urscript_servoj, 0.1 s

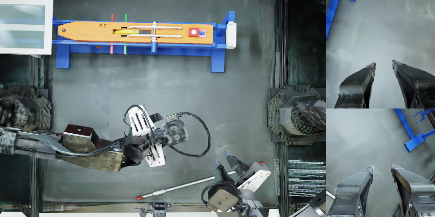R joints 45 -2 17 -43 92 78, -109 -164 217, 63 34 -70, 74 -52 41, 26. L joints -11 9 2 24 56 -40, -23 -12 180, 24 -45 -86, -93 -35 -8, 26. Camera 10 -13 839, 2 0 -100, 0 -100 0
servoj([0.7906, -0.0401, 0.2902, -0.7510, 1.6019, 1.3559]) # right
rq_move(146) # right
servoj([-0.1899, 0.1545, 0.0279, 0.4102, 0.9715, -0.6959]) # left
rq_move(145) # left

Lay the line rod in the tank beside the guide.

servoj([0.8194, -0.0588, 0.2458, -0.7214, 1.5847, 1.2891]) # right
rq_move(148) # right
servoj([-0.2895, 0.2173, 0.0511, 0.5222, 0.9361, -0.8521]) # left
rq_move(148) # left
